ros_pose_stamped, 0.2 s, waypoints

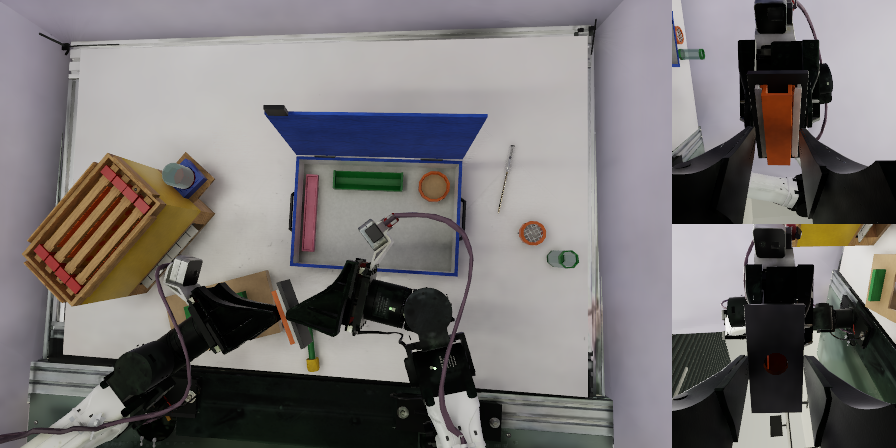R 236 -67 277, 18 98 -7, 0 -7 -100, 46. L 226 -16 271, 59 -80 6, 0 8 100, 36. Camera 327 -194 896, 5 13 -99, 4 -99 -13
right_pose: {position: {x: 0.2359, y: -0.0665, z: 0.2769}, orientation: {x: -0.729, y: 0.062, z: -0.069, w: 0.678}}
right_gripper: {position: 0.0456}
left_pose: {position: {x: 0.2262, y: -0.0160, z: 0.2710}, orientation: {x: 0.645, y: 0.228, z: 0.214, w: 0.697}}
left_gripper: {position: 0.0362}

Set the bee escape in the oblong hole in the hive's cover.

right_pose: {position: {x: 0.2357, y: -0.0666, z: 0.2777}, orientation: {x: -0.729, y: 0.061, z: -0.073, w: 0.678}}
right_gripper: {position: 0.0000}
left_pose: {position: {x: 0.2249, y: -0.0166, z: 0.2708}, orientation: {x: 0.647, y: 0.221, z: 0.211, w: 0.699}}
left_gripper: {position: 0.0366}
